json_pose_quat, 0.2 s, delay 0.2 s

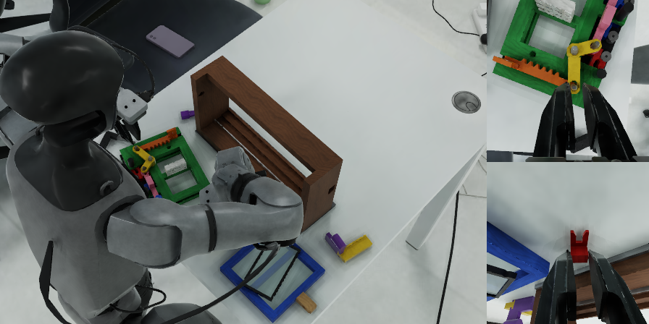R 260 -102 16, 21 -16 -97, 62 78 0, 14. L 186 165 74, 1 -49 -87, -100 -5 1, 11. Camera -168 -475 1054, 40 38 -84, 69 -72 0
{"right": {"position": [0.260, -0.102, 0.016], "rotation": [0.124, 0.326, 0.936, -0.041], "gripper": 0.014}, "left": {"position": [0.186, 0.165, 0.074], "rotation": [0.180, 0.701, -0.666, 0.181], "gripper": 0.011}}

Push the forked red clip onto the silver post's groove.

{"right": {"position": [0.256, -0.092, 0.071], "rotation": [0.125, 0.296, 0.946, -0.037], "gripper": 0.000}, "left": {"position": [0.193, 0.178, 0.088], "rotation": [0.235, 0.745, -0.598, 0.181], "gripper": 0.000}}
